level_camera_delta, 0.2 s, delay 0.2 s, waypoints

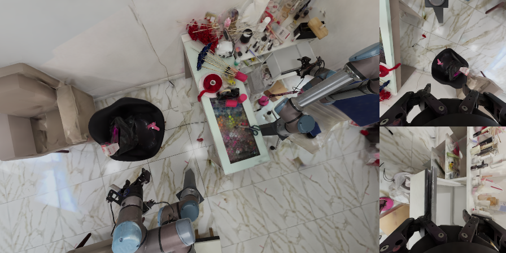R 934 1116 662, -22 68 70, -21 -74 64, 87. L -264 686 -168, -28 88 39, -81 0 -59, 88. Camera 1114, 0 99 10, 100 0 0

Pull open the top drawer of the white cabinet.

R504503487499501501501
